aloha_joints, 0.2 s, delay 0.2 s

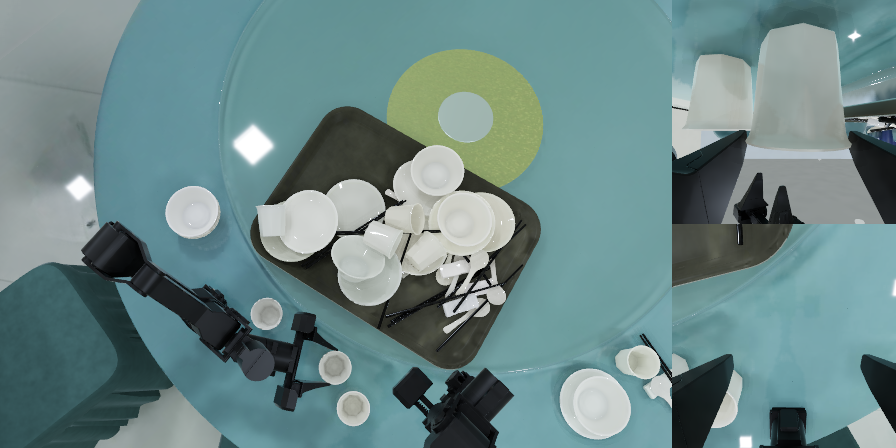R joints 0 69 66 -83 0 0, 189 -230 139, 8 0 -100, 0 -100 0, 82. L joints -83 57 5 25 -23 169, 102 -35 46, 49 -76 -42, 84 54 0, 60. Camera 131 -35 1147, 17 18 -97, 71 -70 -1
[-1.444, 0.988, 0.083, 0.433, -0.404, 2.946, 0.70, 0.004, 1.197, 1.158, -1.453, 0.000, -0.005, 0.96]

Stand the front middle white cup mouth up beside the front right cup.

[-1.446, 1.001, 0.085, 0.444, -0.412, 2.941, 0.52, 0.004, 1.197, 1.158, -1.453, 0.000, -0.005, 0.95]
